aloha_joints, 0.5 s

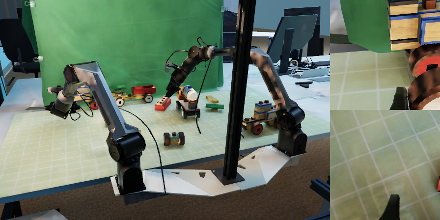R joints 24 126 -112 28 55 -58, 470 -1 118, 25 51 -82, 93 -36 6, 72. L joints 28 131 -77 46 -41 -25, 563 483 66, 96 -2 -28, -5 -99 -9, 51. Camera -689 424 499, 88 -31 -36, -33 -94 0
[0.489, 2.280, -1.351, 0.805, -0.711, -0.436, 0.51, 0.417, 2.198, -1.957, 0.492, 0.953, -1.005, 0.72]

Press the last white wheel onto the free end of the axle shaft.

[0.308, 2.103, -1.251, 0.664, -0.395, 0.009, 0.40, 0.417, 2.198, -1.958, 0.492, 0.953, -1.005, 0.72]
